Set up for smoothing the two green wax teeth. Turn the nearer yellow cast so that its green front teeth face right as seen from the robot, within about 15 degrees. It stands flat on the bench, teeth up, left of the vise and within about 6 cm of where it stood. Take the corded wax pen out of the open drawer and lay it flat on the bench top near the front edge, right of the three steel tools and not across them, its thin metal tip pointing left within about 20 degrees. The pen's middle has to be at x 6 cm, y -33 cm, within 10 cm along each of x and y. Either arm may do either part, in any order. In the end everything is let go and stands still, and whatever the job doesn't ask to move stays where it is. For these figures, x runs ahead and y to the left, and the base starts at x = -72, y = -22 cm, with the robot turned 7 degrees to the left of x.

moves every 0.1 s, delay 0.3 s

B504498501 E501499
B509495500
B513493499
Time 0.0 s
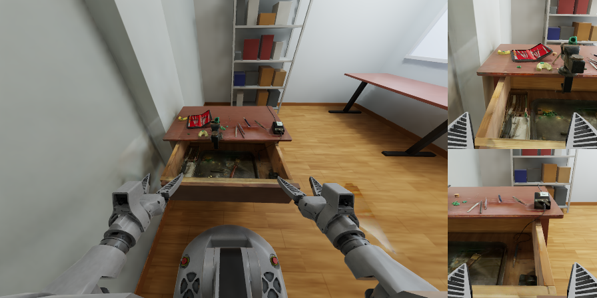C542 R567613325501536593600500500119e547563164 L437608326500532595600498501118e437560161 E500542

B516491499
B518489499
B518489499
B519488499
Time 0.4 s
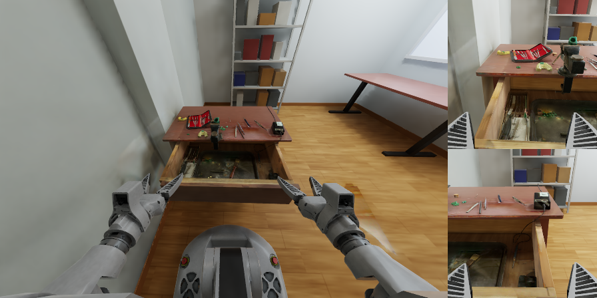C543 R572611327500536593600500500119e553560166 L442606327499532595600498501119e443558163 E500542

B519488499
B519488498
B519489498
B519489498
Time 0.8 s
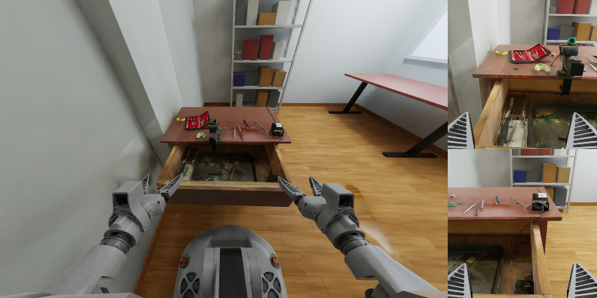C542 R570609324502536593600500498119e548559164 L440604327501533595600498500119e437556162 E500542

B519489498
B518489498
B518488498
B518488498
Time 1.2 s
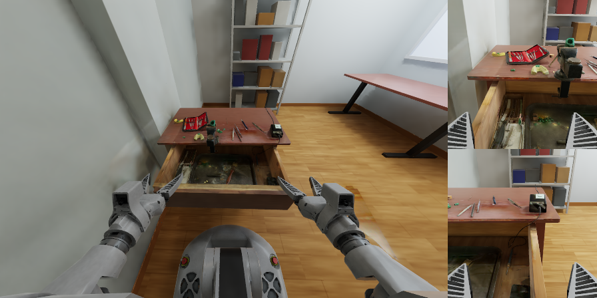C543 R572611321502536593600500498119e550560160 L442605324501533595600498499119e440557159 E500542

B519488498
B519489498
B519489499
B519489499
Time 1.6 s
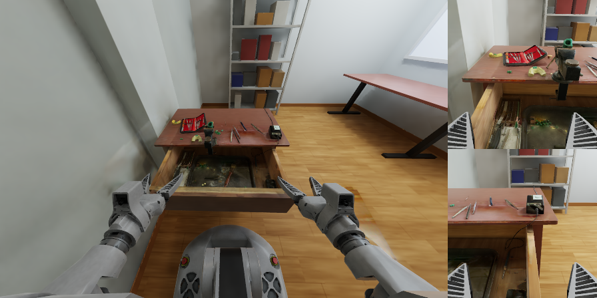C542 R572611323502537593600500498119e550561162 L441606325501533595600498500119e440558160 E500542

B519489498
B519488498
B519488498
B518488498
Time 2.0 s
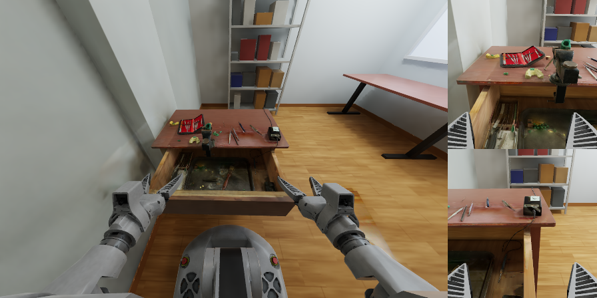C542 R572610328501536593600500499119e552560167 L442605329500533595600498501119e442557164 E500542

B518489498
B518489498
B519489498
B519489498
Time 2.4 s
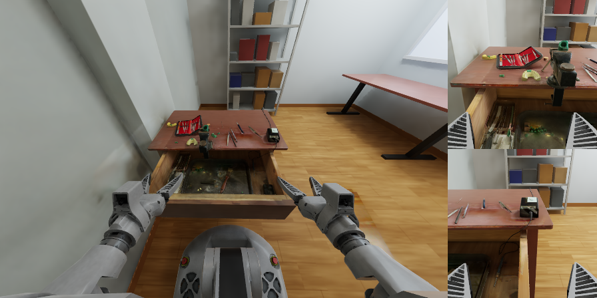C542 R572611325501536593600500499119e550560164 L442606326500533595600498500119e440557162 E500542

B519488499
B519488498
B519488498
B519489498
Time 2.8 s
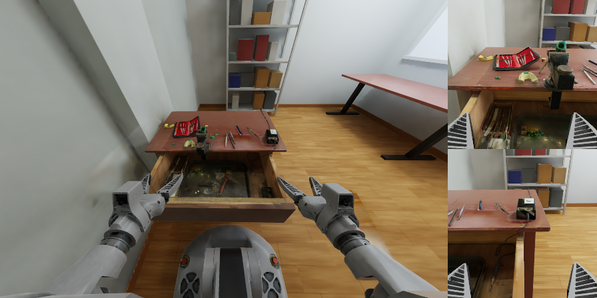C542 R570613323502536593600500498119e548562162 L440607325501533595600498500119e438559161 E500542

B519489498
B519489498
B518489498
B518488498
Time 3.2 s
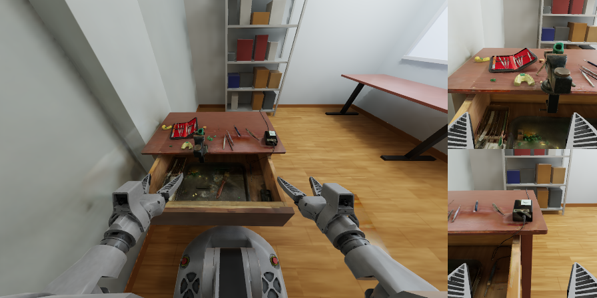C543 R572610327501536593600500499119e551559166 L442604328500533595600498500119e441556163 E500542

B518488498
B518488499
B519489499
B519489498
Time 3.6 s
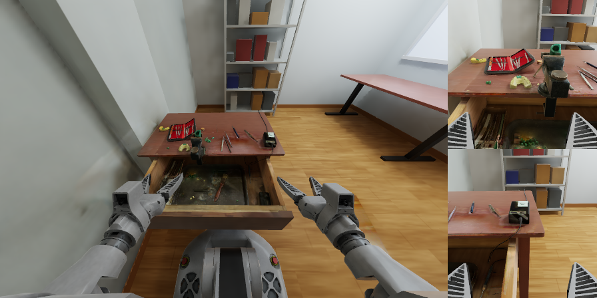C542 R569610329501536593600500499119e549560167 L438605329500533595600498501119e438557165 E500542

B519489498
B519489498
B514491499
B510493499
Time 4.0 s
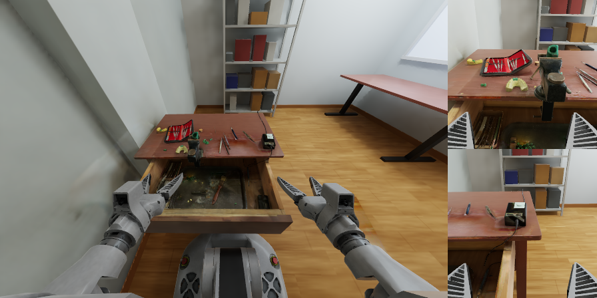C542 R572611325501536593600500499119e551561164 L442606326500533595600498500119e441558162 E500542

B506496499
hold
hold
hold
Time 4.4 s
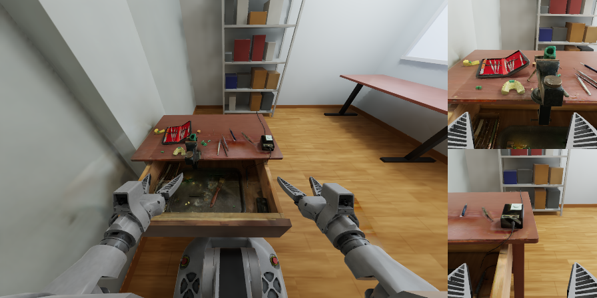C542 R574608326501536593600500499119e554558164 L444603327500533595600498501119e443555162 E500542

hold
L493496510497502500490
L486493520495503501490
L485487529495504501485
L484486532494505501490
L492486522498504500500
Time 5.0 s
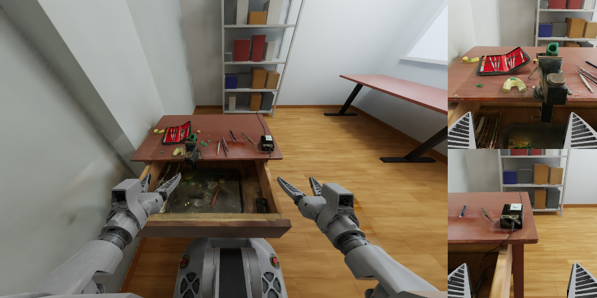C542 R574608325501536593600500499119e554558164 L442604327501535594600499500113e443557163 E500542

L493484523498504500488
L486489526495504501488e462543569
L490487524497503501495e466528556
L490487522497503501493
